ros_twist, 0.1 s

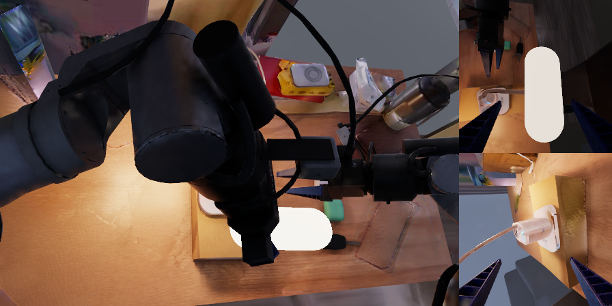R 326 -93 173, 18 84 -51, -11 -49 -86, 103. L 229 25 374, -21 -60 -77, -97 7 21, 103. Camera 145 216 871, 32 -26 -91, -8 -97 24

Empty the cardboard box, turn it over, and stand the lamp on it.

right_twist: {linear: {x: 0.000, y: 0.000, z: 0.000}, angular: {x: 0.00, y: 0.00, z: 0.00}}
right_gripper: {position: 0.103}
left_twist: {linear: {x: 0.032, y: 0.112, z: 0.093}, angular: {x: 0.00, y: 0.00, z: 0.00}}
left_gripper: {position: 0.103}
